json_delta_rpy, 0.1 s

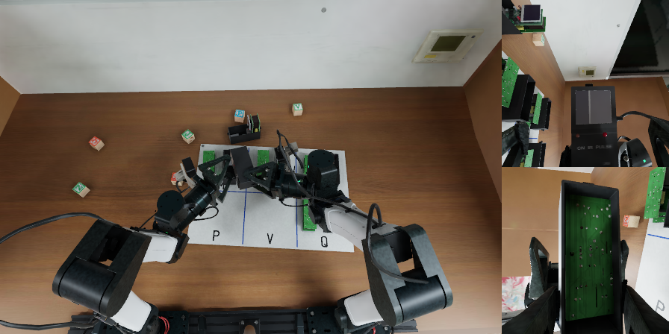R 328 -14 180, 26 95 -17, 3 -18 -98, 46. L 356 44 177, 73 -68 1, -1 0 100, 93. Camera -6 -3 899, 45 -2 -89, -3 -100 0

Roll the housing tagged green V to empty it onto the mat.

{"right": {"rotation": {"roll": 0.0, "pitch": -0.2, "yaw": 0.0}, "grip": 0.28}, "left": {"position": {"x": 6.1, "y": -6.6, "z": 1.1}, "rotation": {"roll": 0.5, "pitch": 0.2, "yaw": -0.2}, "grip": 0.99}}
